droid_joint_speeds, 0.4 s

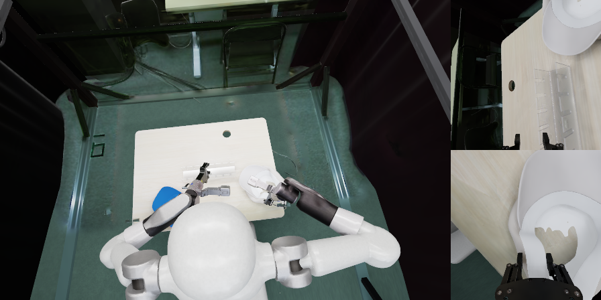R joints 18 81 -48 -128 51 61 9, 265 -261 69, 14 12 -98, 82 -57 4, 39. L joints -25 34 60 -119 45 51 -40, 423 32 136, 71 -32 -63, -66 2 -75, 39. Camera 68 -42 1275, 37 -2 -93, -10 -100 -2

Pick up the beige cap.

[-0.27, -0.28, 0.33, 0.07, 0.99, -0.08, -1.12, 0.44, -0.44, -0.46, 0.88, 0.27, 1.07, 0.10, -0.64, 0.50]
